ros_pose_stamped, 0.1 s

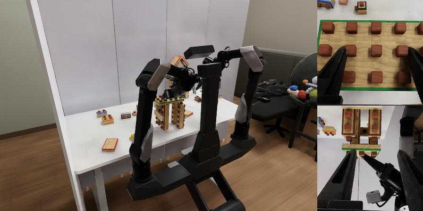R 188 -153 225, 3 70 -71, -100 4 0, 50. L 219 50 208, 82 -3 -57, -5 -100 -2, 77. Camera -638 602 613, 79 -45 -41, -49 -87 0
right_pose: {position: {x: 0.1878, y: -0.1533, z: 0.2246}, orientation: {x: -0.641, y: 0.667, z: 0.263, w: 0.275}}
right_gripper: {position: 0.0503}
left_pose: {position: {x: 0.2193, y: 0.0505, z: 0.2076}, orientation: {x: 0.886, y: -0.026, z: 0.463, w: 0.003}}
left_gripper: {position: 0.0774}

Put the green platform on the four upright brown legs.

right_pose: {position: {x: 0.1876, y: -0.1532, z: 0.2245}, orientation: {x: -0.641, y: 0.666, z: 0.264, w: 0.275}}
right_gripper: {position: 0.0520}
left_pose: {position: {x: 0.2184, y: 0.0439, z: 0.2032}, orientation: {x: 0.883, y: -0.023, z: 0.468, w: 0.011}}
left_gripper: {position: 0.0363}
